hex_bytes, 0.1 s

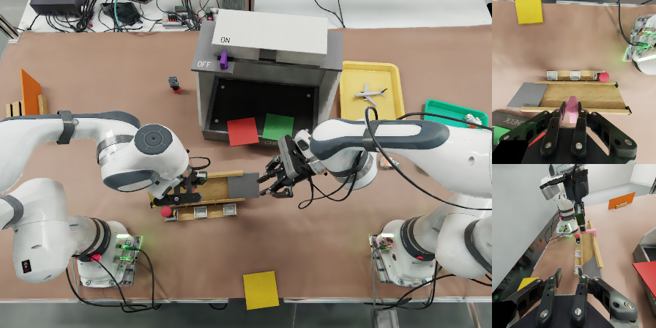R 41 813 226, -75 61 -24, -16 19 97, 37. L -188 834 239, 2 100 1, -100 2 -9, 26. Camera 1042, -1 94 35, 100 1 0

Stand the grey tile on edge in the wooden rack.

7878787E483E87C8AF916800800800800800800FF5
